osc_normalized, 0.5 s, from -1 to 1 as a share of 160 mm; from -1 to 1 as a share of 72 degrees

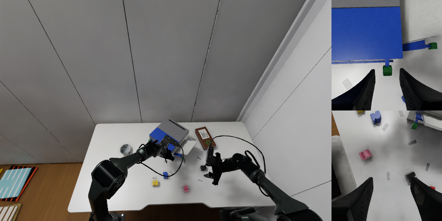R 214 -187 169, 16 44 -88, 94 -33 0, 58. L 346 27 127, 37 -32 -87, -64 -77 0, 35. Camera -84 59 985, 67 -3 -74, -3 -100 2

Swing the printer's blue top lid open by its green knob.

[0.000, 0.000, 0.000, 0.000, 0.000, 0.000, -0.16, 0.014, -0.009, -0.036, 0.004, 0.002, -0.001, 0.50]
